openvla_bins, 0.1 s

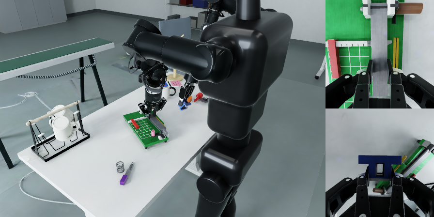R 93 -27 1203, -33 89 30, -43 15 -89, 39. L -53 34 1185, -9 73 68, 89 -24 38, 26. Camera 704, 0 -86 -52

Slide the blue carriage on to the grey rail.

124 130 119 131 116 135 0 128 126 127 124 129 126 0
